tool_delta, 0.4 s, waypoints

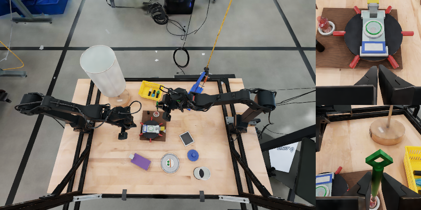R -3 768 348, -82 54 18, 21 -1 98, 10. L -138 830 246, 65 76 -2, -3 -1 -100, 0. Camera 932, -1 91 41, 100 1 0

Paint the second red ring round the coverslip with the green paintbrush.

R502499508500500500490 L500499500501500500500
